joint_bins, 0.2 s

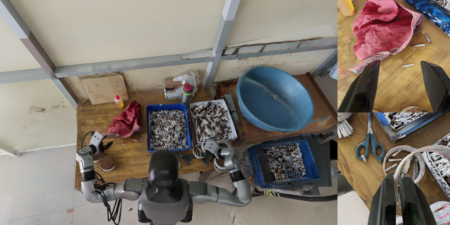R joints 7 -81 -29 -26 38 35 67, 223 -210 118, 29 54 -79, 91 -41 5, 4. L joints 11 73 50 -1 -39 42 -67, 250 325 143, 68 -45 -57, -54 -84 1, 47. Camera -121 1 1166, 48 1 -88, 5 -100 2

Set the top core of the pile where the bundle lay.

100 128 160 127 137 115 125 0 128 128 128 128 128 128 128 147
